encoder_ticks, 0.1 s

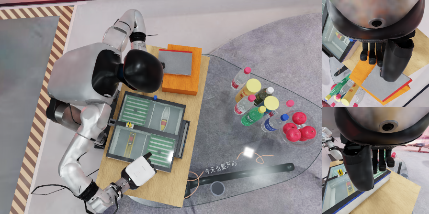R joints 24 -76 -55 16 -61 -70 -42, 146 -249 303, -10 20 -97, 63 77 10, 45, tips 7 79 205, -10 178 199, -14 78 131, -32 79 122, -51 87 115. L joints -45 64 -45 -50 97 -60 -65, 160 203 252, 49 81 -32, 17 27 95, 9, tips -58 -105 196, -69 -156 185, -50 -79 119, -66 -79 108, -83 -83 96. Camera 234 -315 1457, -4 27 -96, 99 16 0
2323,1184,1419,2226,1358,1251,1566,45,7,79,205,-10,178,199,-14,78,131,-32,79,122,-51,87,115,1538,2771,1534,1483,3146,1368,1311,9,-58,-105,196,-69,-156,185,-50,-79,119,-66,-79,108,-83,-83,96

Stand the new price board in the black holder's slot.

2323,1184,1419,2226,1358,1251,1566,43,7,79,205,-10,178,199,-14,78,131,-32,79,122,-51,87,115,1524,2788,1552,1442,3066,1366,1246,0,-58,-105,196,-69,-156,185,-50,-79,119,-66,-79,108,-83,-83,96
